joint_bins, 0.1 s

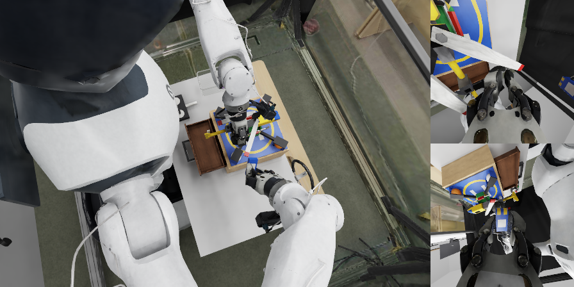R joints 70 -33 -77 -120 -167 42 -36, 280 -191 376, -16 55 -82, -93 19 31, 25. L joints -6 -66 21 -108 -74 33 -8, 298 -79 284, -2 -56 -83, -2 -83 56, 0. Camera 145 -257 1072, 8 25 -96, 95 -32 0

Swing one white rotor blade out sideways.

128 128 128 128 128 128 128 0 130 123 127 138 129 123 123 0
